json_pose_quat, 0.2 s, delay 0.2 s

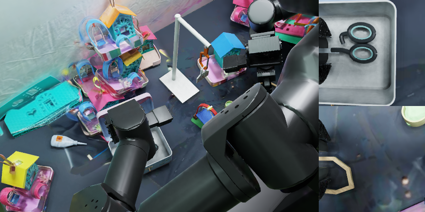R 149 -227 24, -26 -15 -95, 64 -76 -5, 23. L 307 259 32, -3 -1 -100, -94 33 2, 7. Camera -22 469 1084, 33 -33 -89, -70 -71 0
{"right": {"position": [0.149, -0.227, 0.024], "rotation": [0.027, 0.927, 0.342, -0.150], "gripper": 0.023}, "left": {"position": [0.307, 0.259, 0.032], "rotation": [0.013, 0.580, -0.814, -0.004], "gripper": 0.007}}

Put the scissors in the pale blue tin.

{"right": {"position": [0.147, -0.228, 0.016], "rotation": [0.026, 0.927, 0.343, -0.151], "gripper": 0.022}, "left": {"position": [0.307, 0.258, 0.023], "rotation": [0.014, 0.577, -0.816, 0.000], "gripper": 0.000}}
